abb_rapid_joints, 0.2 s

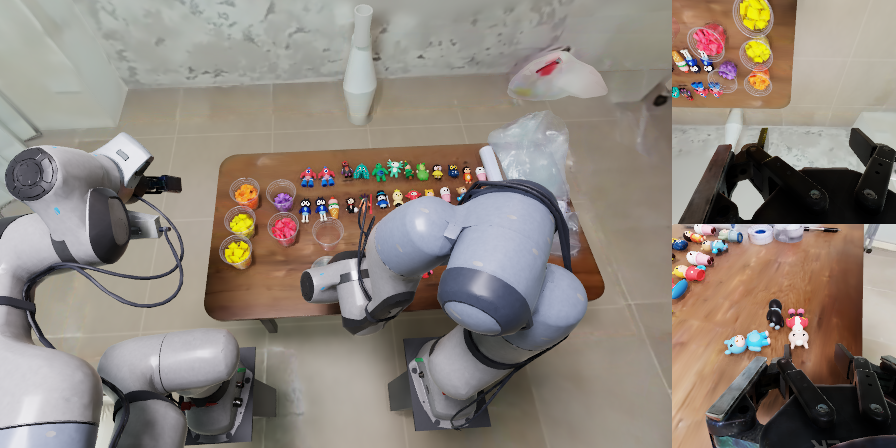R joints 34 3 22 -160 -44 116 -14, 229 -214 63, 22 -76 -61, -96 -29 1, 52. L joints 4 -62 7 -159 1 126 9, 353 362 394, 50 -2 -87, 0 100 -2, 88. Camera -117 -1 1090, 46 -3 -89, -6 -100 0
T_ROB_R: MoveAbsJ [33.6,3.4,22.0,-159.9,-44.0,115.5,-14.2], vmax, fine, tool0;
T_ROB_R: g_MoveTo 52.1;
T_ROB_L: MoveAbsJ [4.4,-62.2,7.2,-158.6,0.7,126.4,8.7], vmax, fine, tool0;
T_ROB_L: g_MoveTo 88.0;

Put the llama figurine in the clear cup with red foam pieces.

T_ROB_R: MoveAbsJ [34.4,7.2,22.2,-157.4,-46.1,112.8,-12.0], vmax, fine, tool0;
T_ROB_R: g_MoveTo 52.4;
